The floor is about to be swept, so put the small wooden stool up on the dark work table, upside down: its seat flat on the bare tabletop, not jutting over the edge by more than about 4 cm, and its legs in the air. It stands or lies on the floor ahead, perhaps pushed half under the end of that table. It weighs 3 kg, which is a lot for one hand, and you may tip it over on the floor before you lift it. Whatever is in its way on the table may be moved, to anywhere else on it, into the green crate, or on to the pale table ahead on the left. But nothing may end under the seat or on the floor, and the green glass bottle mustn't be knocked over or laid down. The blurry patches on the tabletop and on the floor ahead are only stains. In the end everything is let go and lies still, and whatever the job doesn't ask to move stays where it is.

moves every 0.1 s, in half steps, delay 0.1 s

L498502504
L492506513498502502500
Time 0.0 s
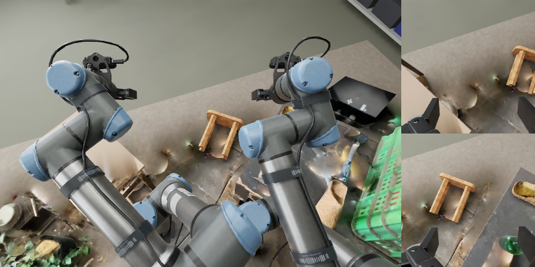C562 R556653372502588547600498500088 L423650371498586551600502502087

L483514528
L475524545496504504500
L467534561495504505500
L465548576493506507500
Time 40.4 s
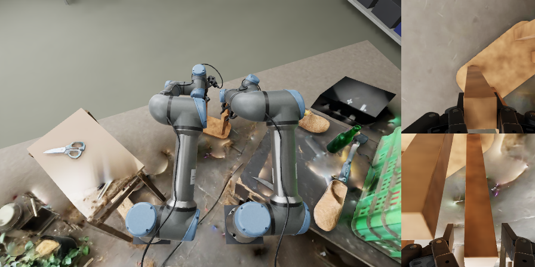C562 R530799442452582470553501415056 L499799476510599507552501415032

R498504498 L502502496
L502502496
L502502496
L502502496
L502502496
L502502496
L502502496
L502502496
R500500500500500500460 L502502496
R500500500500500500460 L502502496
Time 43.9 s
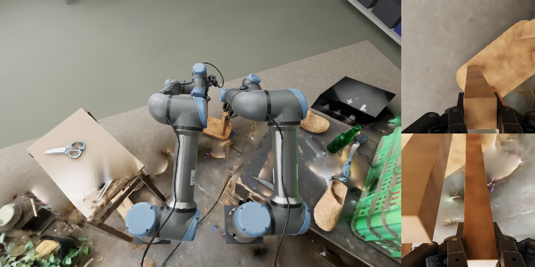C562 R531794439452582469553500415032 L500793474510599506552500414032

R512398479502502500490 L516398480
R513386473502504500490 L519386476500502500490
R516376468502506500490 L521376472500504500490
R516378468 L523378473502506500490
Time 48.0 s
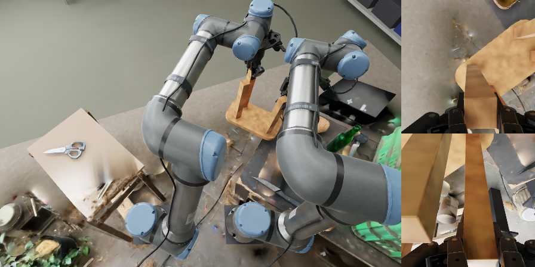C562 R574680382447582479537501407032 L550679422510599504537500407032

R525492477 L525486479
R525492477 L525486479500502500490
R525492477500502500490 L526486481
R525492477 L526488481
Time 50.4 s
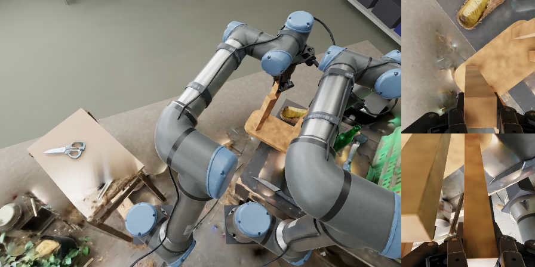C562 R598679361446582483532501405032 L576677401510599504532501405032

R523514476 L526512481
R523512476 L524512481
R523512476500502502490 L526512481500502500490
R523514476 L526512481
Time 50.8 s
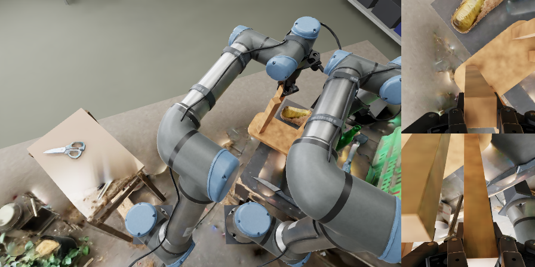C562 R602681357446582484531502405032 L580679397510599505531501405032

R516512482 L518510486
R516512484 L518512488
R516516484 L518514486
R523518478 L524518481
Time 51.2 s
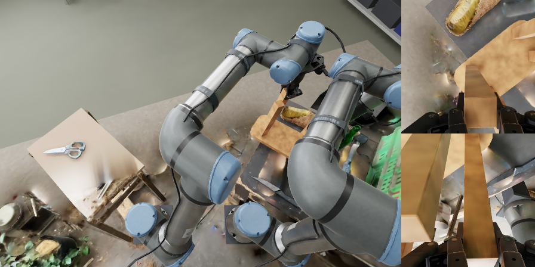C562 R605682354445582484530502405032 L584681395510599505531501405032

R521520478 L524518481
R523518478498502500490 L524518481500502500490
R521520478 L524518483
R521518478 L522516482
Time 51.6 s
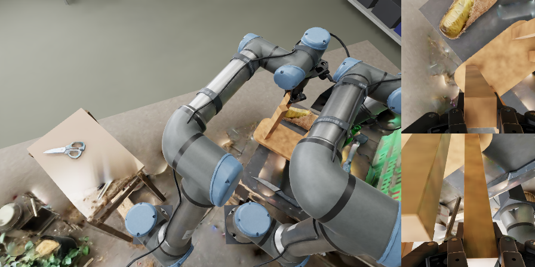C562 R609685350445582484530502405032 L588683391510599505530501405032

R516516484 L518514486
R514514485 L516512488
R514516485 L516514488
R514516484 L516514486
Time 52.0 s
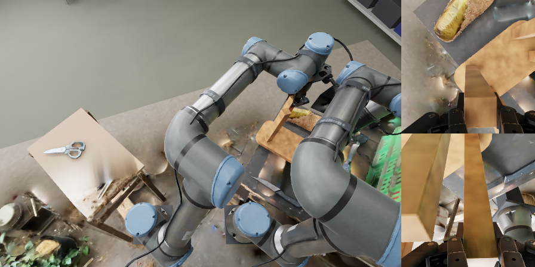C562 R612687348445582485530502404032 L591686389510599504530501405032

R512516485 L514514487
R512514487 L511512491
R509512489 L511512491
R509512489 L511510493
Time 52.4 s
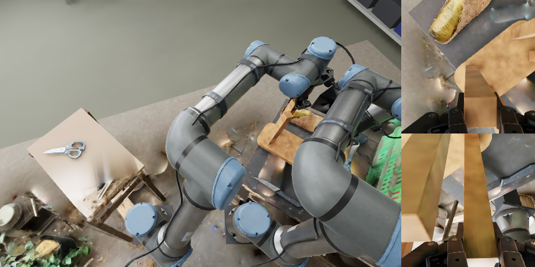C562 R614689346445582485530502404032 L593688387510599504530501405032

R507510491 L509510493
R507510491 L509508493
R507510491 L507508493
R507510491 L507508493
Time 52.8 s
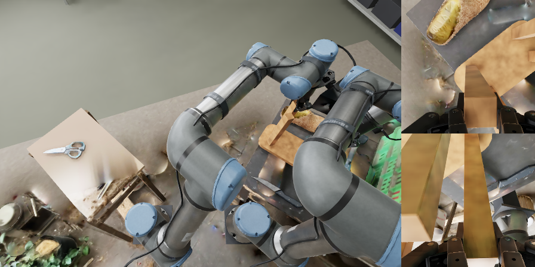C562 R615691344445582485530502404032 L594689385510599504530501405032

R505510493 L507508495
R505508495 L506506497
R505508495 L506506497
R505506495 L506504497
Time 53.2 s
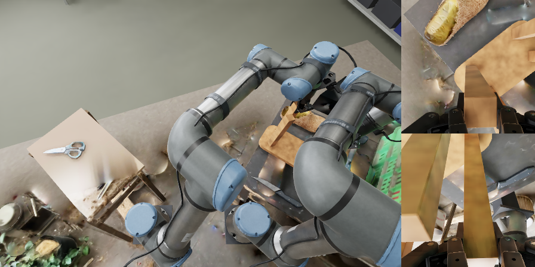C562 R616692344445582484530502404032 L595690385510599504530501405032

R505506495 L504504496
R503506494 L504504496
R505506495 L504506496
R503506494 L504504496
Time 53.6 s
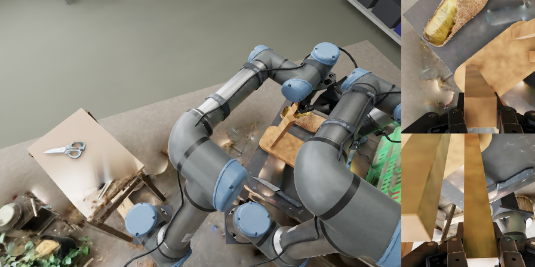C562 R617692343445582484530502404032 L596690384510599504530501405032

R505506495 L504506496
R505506495 L504504496
R505506493 L507506495
R505506495 L505506495
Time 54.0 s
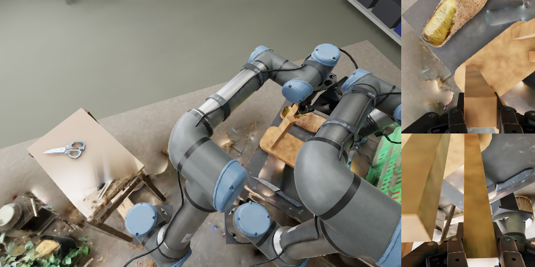C562 R617693342445582484530502404032 L596691383510599504530501405032

R505508495 L504506496
R502506496 L502504498
R500504496
R500504498
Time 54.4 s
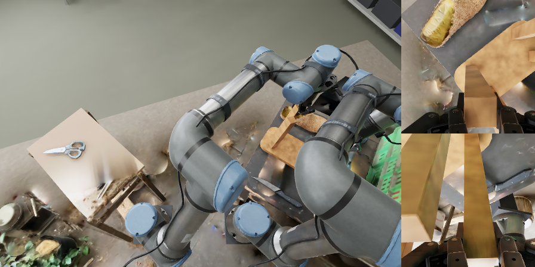C562 R618693342445582484530502404032 L597692383510599504530501405032

R500504498
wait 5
R500502498 L502502500
R500504498 L502504500
R500500500 L500500500
L500500500
hold
hold
R500500500500500500530 L500500500500500500530
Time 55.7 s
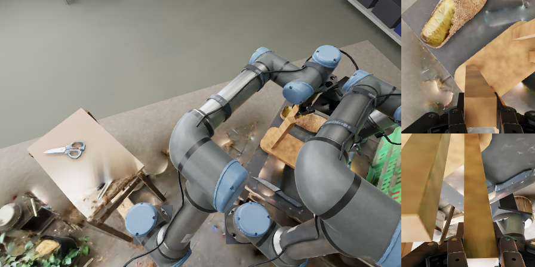C562 R618694342445582484529502404032 L597692383510599505530501405032

R500500500500500500530 L500500500500500500530
R500500500500500500530 L500500500500500500530
R500500500500500500524 L498502498500500500522
R500500500500500500511 L498502498500500500510
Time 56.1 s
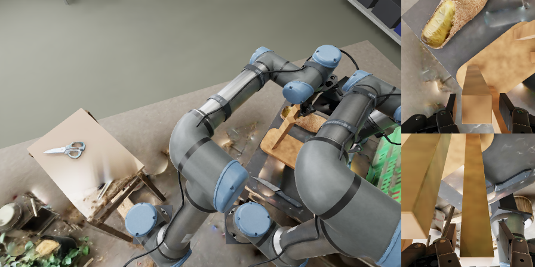C562 R618694342445582484530502404056 L597691383510599505530502405056

hold
hold
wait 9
R506488503 L498486500
R512476503 L498472500
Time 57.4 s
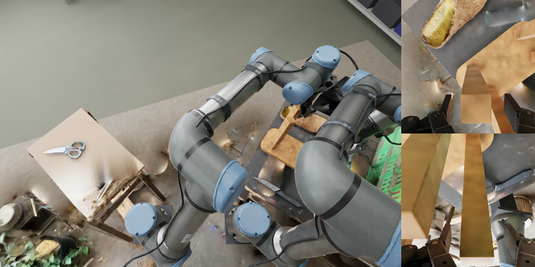C562 R618693342445582484530502404062 L597692383510599505530502405061

R525456507 L496448500
R531446508 L496434500
R535436510 L494422499
R533436510 L494422499
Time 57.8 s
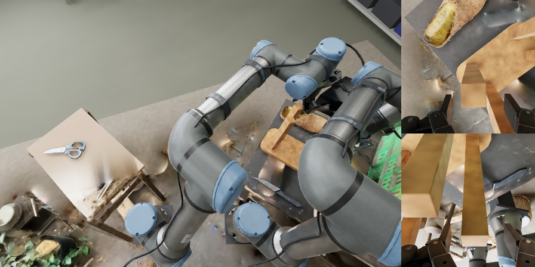C562 R622685343445582484529502404062 L596683382510599505530502405061

R529446509 L494434501
R525456507 L494448501
R514476504 L498474504
R508490503 L500492504
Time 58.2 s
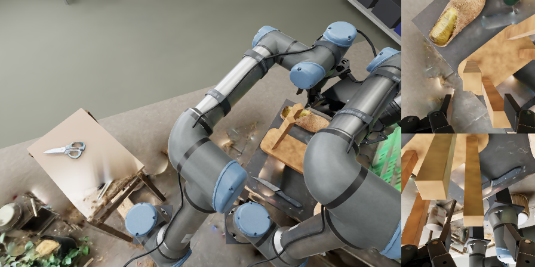C562 R627677344445582484529502404062 L596671382510599505530502405061

L500504504
L500504504
L500504504
L500502504
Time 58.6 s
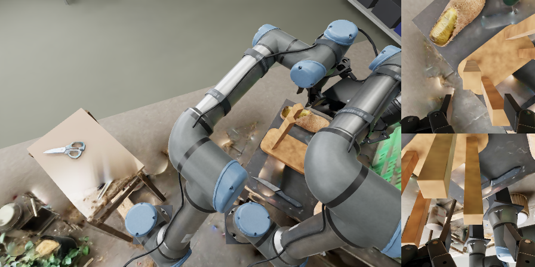C562 R628675345445582484529501404062 L595670382510599505530502405061

L500502504
L500502504
L500502504
L500502504
L500502504
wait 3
